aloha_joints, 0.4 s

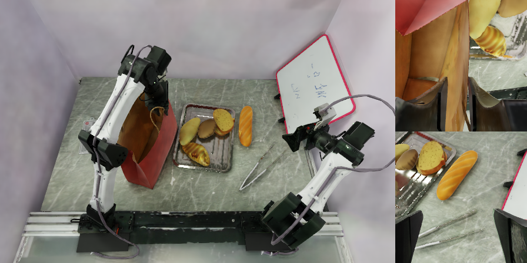R joints -46 66 62 -52 -63 -50, 267 -383 254, 83 43 -35, 45 -89 -1, 84. L joints -30 123 146 -96 0 -30, 347 95 254, 28 -14 -95, 0 -99 15, 24. Camera -166 -12 971, 51 -3 -86, -1 -100 3
[-0.526, 2.144, 2.556, -1.679, -0.003, -0.517, 0.28, -0.811, 1.145, 1.091, -0.901, -1.107, -0.876, 0.96]

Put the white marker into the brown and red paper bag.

[-0.548, 2.078, 2.503, -1.516, -0.176, -0.540, 0.29, -0.812, 1.147, 1.087, -0.896, -1.101, -0.876, 0.97]
